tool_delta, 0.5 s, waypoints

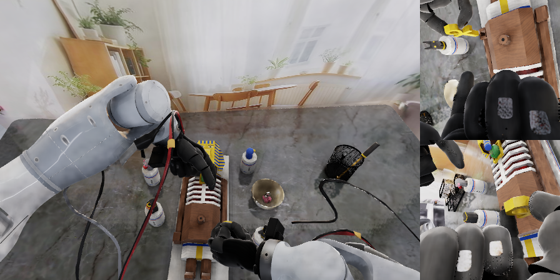R 41 584 230, 4 71 70, 100 0 -6, 23, tips -14 -133 215, 0 -156 196, -6 -114 116, 1 -118 100, 4 -112 83. L -14 506 295, 56 31 -77, 6 91 41, 58, tips -35 130 201, -24 201 194, -14 134 98, -5 130 90, 3 129 80. Camera 714, 0 75 66, 100 0 0

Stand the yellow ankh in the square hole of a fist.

R491498506500501498477t500500500i500500500m500500500 L501501498499500500502t500500500i500500500m500500500l500500500
